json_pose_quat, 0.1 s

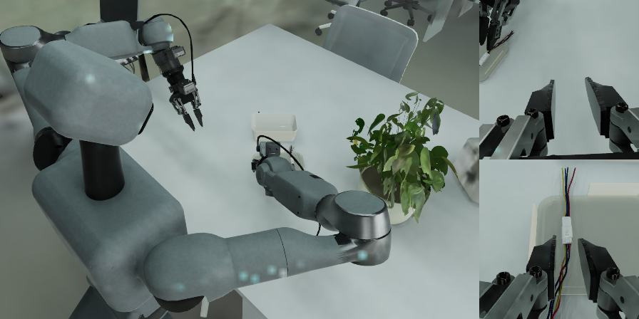R 545 84 39, 49 55 -68, 75 -66 0, 21. L 394 237 203, -4 -57 -82, -100 8 -1, 25. Camera -144 -518 999, 48 50 -72, 72 -69 0
{"right": {"position": [0.545, 0.084, 0.039], "rotation": [0.166, -0.834, -0.377, -0.367], "gripper": 0.021}, "left": {"position": [0.394, 0.237, 0.203], "rotation": [0.216, 0.649, -0.701, 0.204], "gripper": 0.025}}

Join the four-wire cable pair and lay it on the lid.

{"right": {"position": [0.538, 0.073, 0.074], "rotation": [0.165, -0.833, -0.376, -0.370], "gripper": 0.022}, "left": {"position": [0.394, 0.237, 0.202], "gripper": 0.026}}
